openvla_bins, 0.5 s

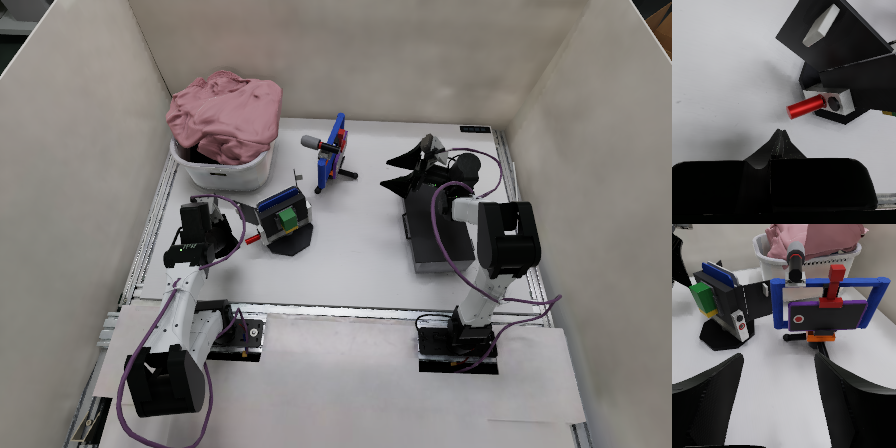R 141 -141 975, -96 -28 7, 28 -83 49, 70. L -274 49 976, 10 -22 97, 94 -31 -16, 0. Camera 988, 2 -48 -87

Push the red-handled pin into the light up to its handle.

128 128 128 128 128 128 209 128 135 140 129 127 128 0
